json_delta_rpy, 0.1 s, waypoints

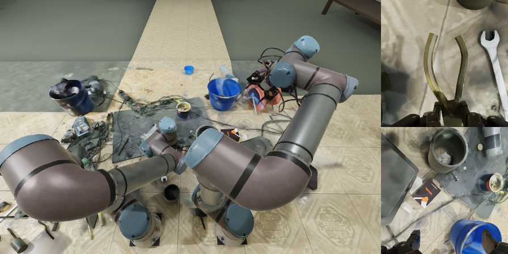R 523 -335 416, 33 22 -92, 60 70 39, 87. L 380 92 79, 10 1 -100, -23 97 -1, 32. Camera -124 -8 948, 63 -1 -77, -1 -100 0

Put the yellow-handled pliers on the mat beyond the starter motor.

{"right": {"position": {"x": -0.2, "y": -0.7, "z": -0.4}, "rotation": {"roll": -0.3, "pitch": -0.3, "yaw": 0.6}}, "left": {"position": {"x": 40.3, "y": 19.5, "z": 60.0}, "rotation": {"roll": -0.4, "pitch": 1.6, "yaw": 11.9}, "grip": 0.00}}
